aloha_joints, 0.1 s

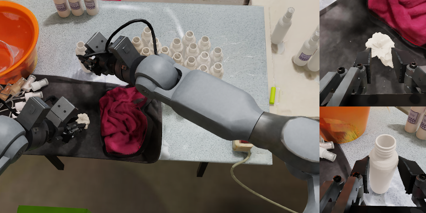R joints 27 92 -69 60 93 -21 3, 641 335 95, 44 74 -51, 86 -51 0, 37. L joints 66 7 -26 -116 -79 41 14, 455 318 44, 47 -33 -82, -58 -82 0, 28. Camera 107 68 1041, 39 4 -92, 11 -99 0
[1.145, 0.121, -0.459, -2.025, -1.384, 0.720, 0.242, 0.28, 0.463, 1.606, -1.208, 1.052, 1.615, -0.366, 0.044, 0.38]

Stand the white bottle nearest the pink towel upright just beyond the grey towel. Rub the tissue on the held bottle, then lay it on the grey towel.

[1.242, 0.183, -0.470, -2.029, -1.423, 0.639, 0.208, 0.00, 0.434, 1.607, -1.186, 1.034, 1.587, -0.367, 0.045, 0.00]
